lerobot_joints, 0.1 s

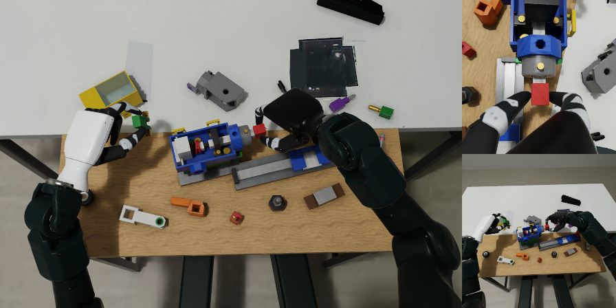R joints -52 -22 28 7 -40 15 50, 501 -13 118, -7 50 -86, 96 26 8, 16, tips 7 76 187, 23 116 185, 7 87 132, -14 98 127, -34 112 121. L joints -26 16 17 -13 36 -1 -37, 495 208 182, 43 -84 -32, 87 29 39, 22, tips 11 104 181, 1 135 195, 15 94 146, 37 102 140, 57 114 131. Camera 180 39 1017, 29 0 -96, 1 -100 0
{"right_j1.pos": -52.4, "right_j2.pos": -22.1, "right_j3.pos": 28.3, "right_j4.pos": 7.0, "right_j5.pos": -39.5, "right_j6.pos": 15.1, "right_j7.pos": 49.8, "right_grip.pos": 17, "right_thumb_x.pos": 7.0, "right_thumb_y.pos": 76.5, "right_thumb_z.pos": 186.9, "right_index_x.pos": 22.9, "right_index_y.pos": 116.0, "right_index_z.pos": 184.6, "right_middle_x.pos": 7.1, "right_middle_y.pos": 87.2, "right_middle_z.pos": 131.7, "right_ring_x.pos": -14.4, "right_ring_y.pos": 98.1, "right_ring_z.pos": 126.9, "right_little_x.pos": -33.8, "right_little_y.pos": 112.1, "right_little_z.pos": 120.9, "left_j1.pos": -25.9, "left_j2.pos": 16.4, "left_j3.pos": 16.8, "left_j4.pos": -13.2, "left_j5.pos": 36.4, "left_j6.pos": -1.1, "left_j7.pos": -37.5, "left_grip.pos": 22, "left_thumb_x.pos": 11.1, "left_thumb_y.pos": 103.5, "left_thumb_z.pos": 181.0, "left_index_x.pos": 1.0, "left_index_y.pos": 134.5, "left_index_z.pos": 194.9, "left_middle_x.pos": 15.2, "left_middle_y.pos": 94.1, "left_middle_z.pos": 146.0, "left_ring_x.pos": 37.0, "left_ring_y.pos": 101.9, "left_ring_z.pos": 139.6, "left_little_x.pos": 57.1, "left_little_y.pos": 113.6, "left_little_z.pos": 131.4}

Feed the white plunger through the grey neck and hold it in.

{"right_j1.pos": -52.4, "right_j2.pos": -22.0, "right_j3.pos": 28.3, "right_j4.pos": 7.0, "right_j5.pos": -39.2, "right_j6.pos": 14.6, "right_j7.pos": 49.7, "right_grip.pos": 0, "right_thumb_x.pos": 7.0, "right_thumb_y.pos": 76.4, "right_thumb_z.pos": 186.9, "right_index_x.pos": 22.9, "right_index_y.pos": 115.6, "right_index_z.pos": 184.5, "right_middle_x.pos": 7.1, "right_middle_y.pos": 87.2, "right_middle_z.pos": 131.6, "right_ring_x.pos": -14.4, "right_ring_y.pos": 98.2, "right_ring_z.pos": 126.8, "right_little_x.pos": -33.8, "right_little_y.pos": 112.1, "right_little_z.pos": 120.9, "left_j1.pos": -30.7, "left_j2.pos": 18.3, "left_j3.pos": 17.0, "left_j4.pos": -9.0, "left_j5.pos": 34.1, "left_j6.pos": -3.5, "left_j7.pos": -37.2, "left_grip.pos": 0, "left_thumb_x.pos": 11.0, "left_thumb_y.pos": 103.1, "left_thumb_z.pos": 181.3, "left_index_x.pos": 1.0, "left_index_y.pos": 134.4, "left_index_z.pos": 194.9, "left_middle_x.pos": 15.2, "left_middle_y.pos": 94.1, "left_middle_z.pos": 146.0, "left_ring_x.pos": 37.0, "left_ring_y.pos": 101.9, "left_ring_z.pos": 139.6, "left_little_x.pos": 57.1, "left_little_y.pos": 113.6, "left_little_z.pos": 131.4}
